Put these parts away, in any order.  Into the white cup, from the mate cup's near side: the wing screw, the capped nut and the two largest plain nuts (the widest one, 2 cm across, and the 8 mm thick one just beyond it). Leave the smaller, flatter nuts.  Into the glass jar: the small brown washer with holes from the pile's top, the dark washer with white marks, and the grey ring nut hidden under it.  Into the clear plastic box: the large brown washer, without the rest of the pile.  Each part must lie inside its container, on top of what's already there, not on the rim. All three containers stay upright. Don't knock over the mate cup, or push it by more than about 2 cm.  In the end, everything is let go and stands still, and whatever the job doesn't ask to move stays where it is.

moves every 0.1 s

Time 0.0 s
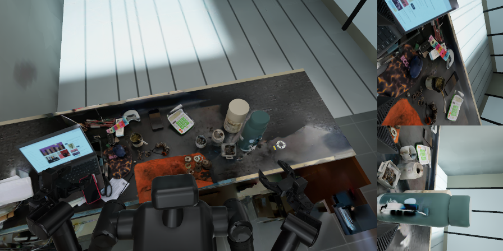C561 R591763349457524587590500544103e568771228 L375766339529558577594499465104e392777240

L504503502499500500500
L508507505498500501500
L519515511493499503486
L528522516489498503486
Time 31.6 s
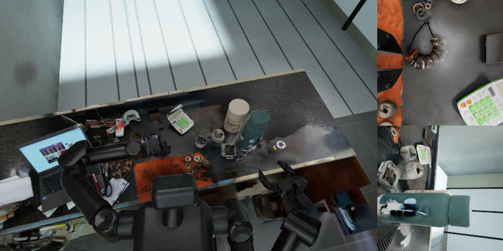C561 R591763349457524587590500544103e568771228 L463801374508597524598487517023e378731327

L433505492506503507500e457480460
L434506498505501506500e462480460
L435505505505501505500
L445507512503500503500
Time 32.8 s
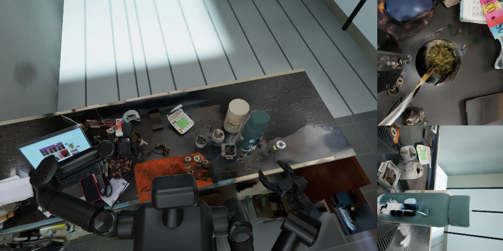C561 R591763349457524587590500544103e568771228 L425809380501595531599495513023e362725307

hold
L500503501
L499506501500499499500
L499511502500496499495
L498515503499495499495
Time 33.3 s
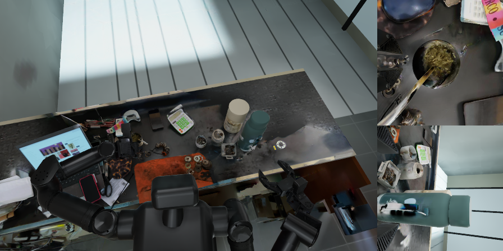C561 R591763349457524587590500544103e568771228 L425812381501595531598493517021e363726308

L499514502
L499512502
L500508502
L500505500
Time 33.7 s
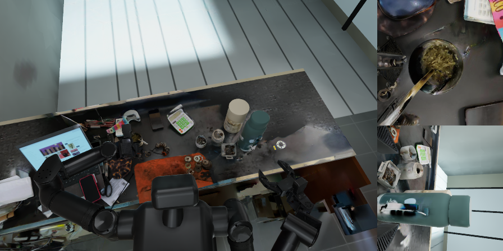C561 R591763349457524587590500544103e568771228 L425816382501595530598493518019e363727309

L500503501
L500503501
L500503501
hold
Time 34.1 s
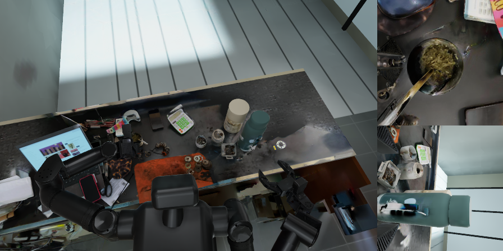C561 R591763349457524587590500544103e568771228 L425817383501595530598493518019e364728309

L500501500500499500487
L500501500500499500487
L499501499500500500491
L500501499500500500495
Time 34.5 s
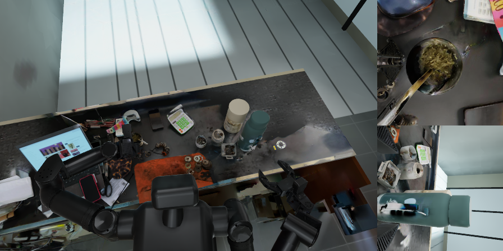C561 R591763349457524587590500544103e568771228 L425817383501595531598493518012e364728309

L500501499500500500495
L499501499500500500495
L499498498
L499496497
L499488495
L499480495
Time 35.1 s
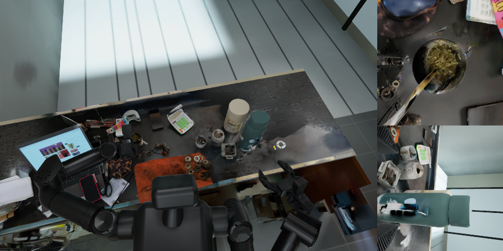C561 R591763349457524587590500544103e568771228 L425816381501595530598493518012e363727309

L499479497
L498482498
L498489499
L499495501
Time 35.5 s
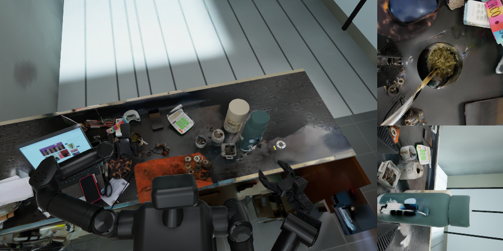C561 R591763349457524587590500544103e568771228 L425809380501595530598493518012e362725306

L499498501
L499498501
L499498501
L499498501
L499498501
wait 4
L503496494
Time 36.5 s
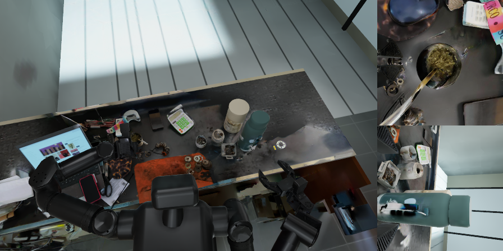C561 R591763349457524587590500544103e568771228 L425809379501595531598493518012e362725306

L506493489
L522488483
L536485479
L557487483498501497490
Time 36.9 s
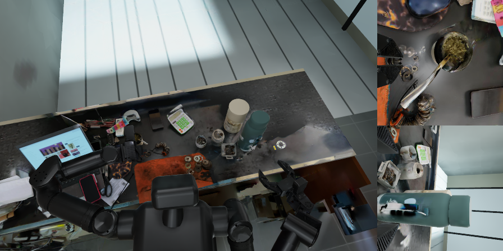C561 R591763349457524587590500544103e568771228 L432804374500595531598493520012e362725307

L567491489496500495490
L572494499495499494490
L572495505494499493490e544496548
L571496513493498491490e548495544
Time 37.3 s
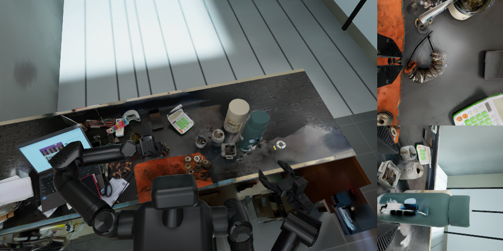C561 R591763349457524587590500544103e568771228 L462801374510597522596484525012e378726327

L569495520493498491490
L568496524493497491490
L568498525493496491490
L566500524493497492490
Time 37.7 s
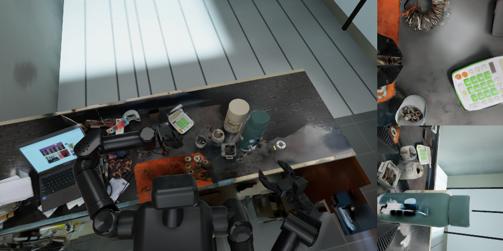C561 R591763349457524587590500544103e568771228 L485799384520597515592476531012e394726340

L564500523494498493490e555522517
L557501519495498495490e551525511
L552505513495498495490
L539509509498499497490
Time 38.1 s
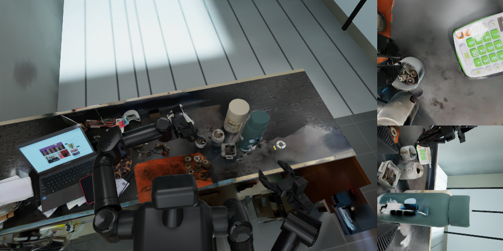C561 R591763349457524587590500544103e568771228 L507799394528596509588471536012e414733346

L529512507
L516514503e520518498
L509514499e512520496
L506513496
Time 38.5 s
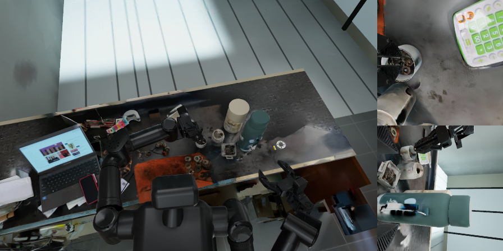C561 R591763349457524587590500544103e568771228 L514803397529595510588470537012e422738346

L504510497
L502506499
L502505498
L501504498499501500514e503507498
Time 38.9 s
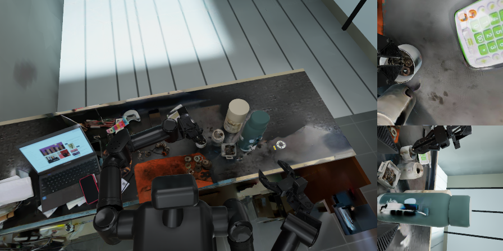C561 R591763349457524587590500544103e568771228 L515805397529595509588470537012e423740346

L501503499499501500507e502507498
L502502499
L502502498
L502502498
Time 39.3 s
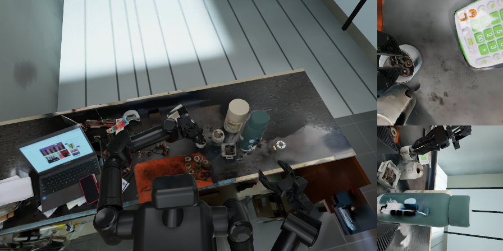C561 R591763349457524587590500544103e568771228 L515806397529595508588470536018e423741345

L502502498
L501501499
L501501499
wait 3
R494503501499501500500 L499495499
R489506501497502500500 L497489499
R474514502492504501492 L482483494501500500500
R463519503488507501492e488483480 L467481491502501501500
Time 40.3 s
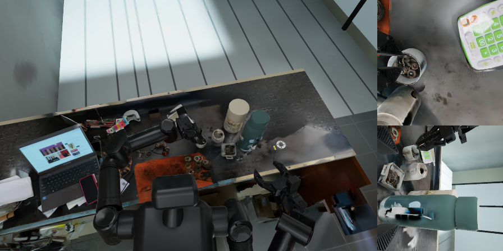C561 R585766350463531588592503538100e566770227 L511802394528596508589471535018e418740345

R449524504482510502482e495481481 L451481487503503501500
R443531502476513502486 L443479484504503502500
R441527502475513501478 L438479483505504503500
R445521506475514500484 L440478482505505503500
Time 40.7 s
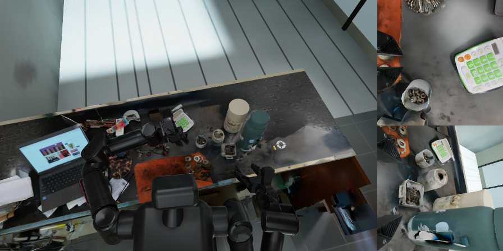C561 R567777351474552581597518519082e568771229 L493795386526596511592472529018e399738340

R444523506471515498477e619435538 L439479483506506503500
R432538497460519501484e640409562 L440478483507506504500e446473472
R422555486449525504479e648396611 L439478483506506504500e449470468
R417574474437531506486e642362675 L438477484507506504500
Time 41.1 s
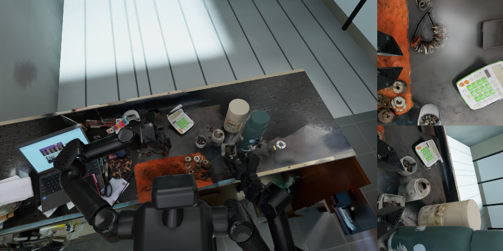C561 R549767365479551583597520512055e594759244 L467786376522596516596476515018e377728326

R417598459424535506491e597280754 L438478484507505504500
R423622447414539502500e528280786 L440478482506505504500
R428636442409541497500e470316789 L441478483506505503500e464479450
R441643443408543488500e424362773 L443479484506504503500e469480448
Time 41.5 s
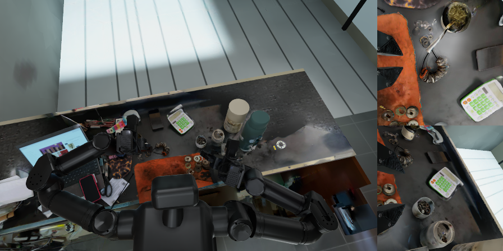C561 R519772364466572561590544498049e614728284 L444778367519596522598480504018e362722307

R461642452415542477500e400421737 L449480487505502503500
R463629460427538474500e388484697 L456483488503501502500
R451600462446527480500e394527647 L466487490502501501500
R438567465466514491500e416549592 L473489493502500500500
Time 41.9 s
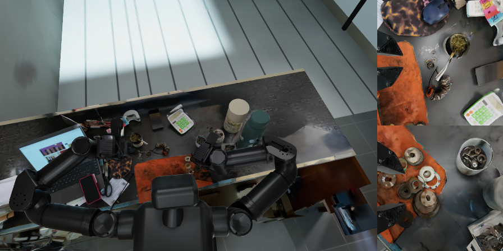C561 R510805357500600508585504448049e591714334 L428772361517596525599483499018e356719293

R455532479486503499500e458541536 L482492496
R484512495496501500500 L487494498501500500500
R494504500 L494497499
R498501500 L498498500
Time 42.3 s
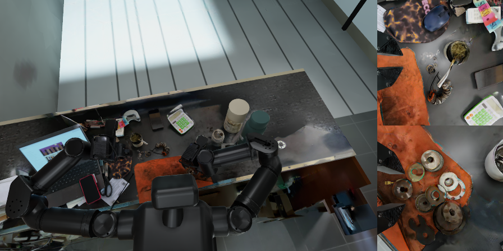C561 R502810353500600500584500446049e581723342 L424771359516595525599483499018e355719288

Re502505499
Re502505498
hold
hold
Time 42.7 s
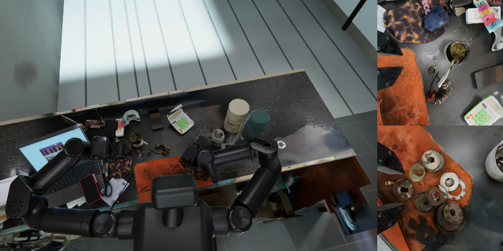C561 R502810353500600500584499446049e581724342 L424770359516595525599483499018e355719288

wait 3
R500503500
R500505500
R501511499e503517496
R500515498e503522495
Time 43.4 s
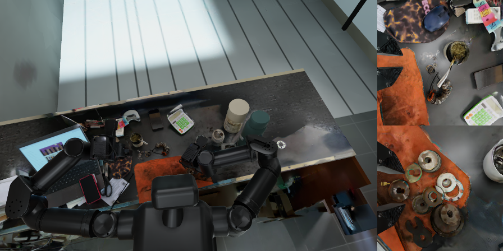C561 R502812354501600501584500446049e581727341 L424770359517595526599483499018e355719288

R500516495
R500512497
R499508499
R499505498
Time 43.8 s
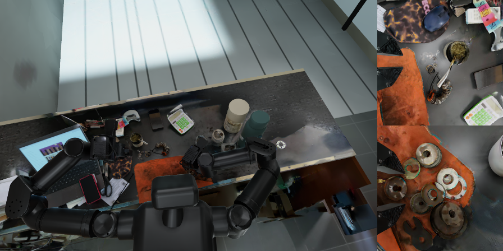C561 R503817353501600500584499445049e582731341 L424770359517595526599483499018e355719288

R499504499e501508498
R499504499e501509497
R499503498
hold
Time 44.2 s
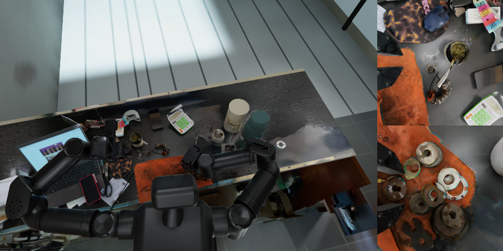C561 R503818353501600500584499446049e582733340 L424770359517595526599483499018e355719288

R499501500500500501482
R500501500500500501482
R500500500500500500486
R500500499500499500491
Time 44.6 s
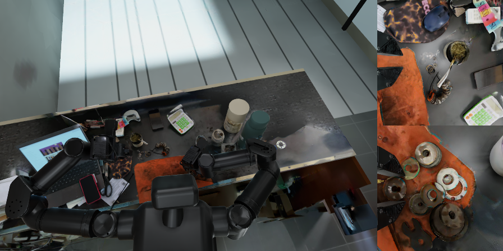C561 R503818353500600500584500445040e582734340 L424770359517595526599483499018e355719288

R499500499500499500491
R499500499500500500491
R499497499
R499494499
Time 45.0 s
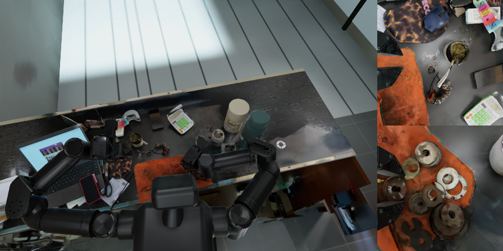C561 R503818353500600500584500445040e582733340 L424770359517595526599483499018e355719288

R499486499
R499480500
R499480501
R499483501
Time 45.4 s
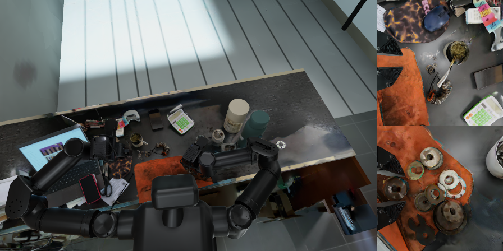C561 R503811353500600500584500445040e583731340 L424770359517595526599483499018e355719288

R499490500
R499496500
hold
hold
R500493500
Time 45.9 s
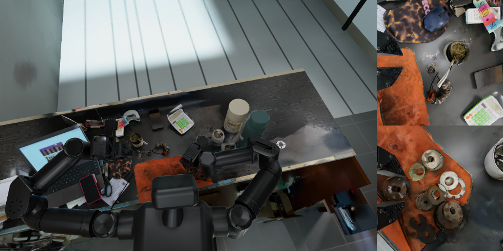C561 R502810353500600500584500445040e583730340 L424770359517595526599483499018e355719288

R501487502
R504472508502500500490
R507461511502500499490
R514452523504501498490
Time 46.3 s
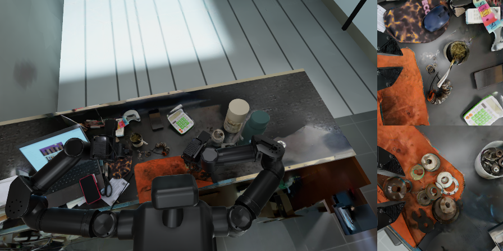C561 R506798355502600500584498445040e586724339 L424770359517595526599483499018e355719288

R519449532505502498490
R527460545506503498490
R532472552507503497490
R537486554506504496490
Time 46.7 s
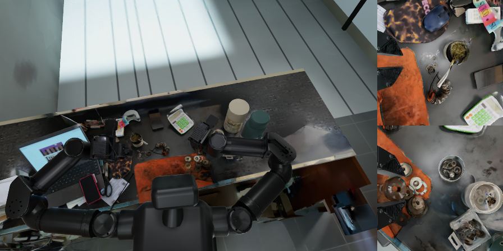C561 R516784373506599508582500443040e591717335 L424770359517595526599483499018e355719288

R538494554506503496490
R539500551505503496490
R538500549504503497490e502490497
R536502540503503498490e502491497
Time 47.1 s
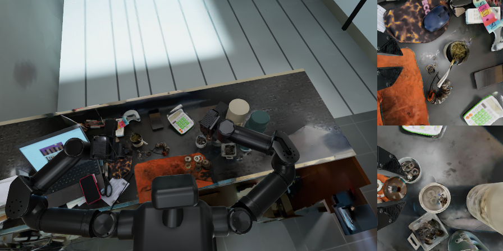C561 R530784394511598514580500440040e593715333 L424770359517595526599483499018e355719288

R536503533503503498490
R529508522
R524512514
R516512506
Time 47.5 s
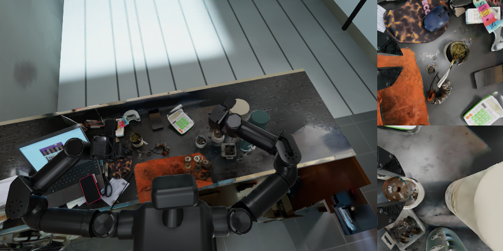C561 R540786402512598516579500439040e594715332 L424770359517595526599483499018e355719288

R510509503
R504505501
R502503501
hold
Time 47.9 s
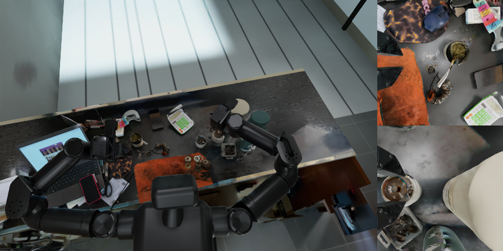C561 R542788403512598516579500439040e595715331 L424770359517595526599483499018e355719288

hold
hold
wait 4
R500503499
R501506499
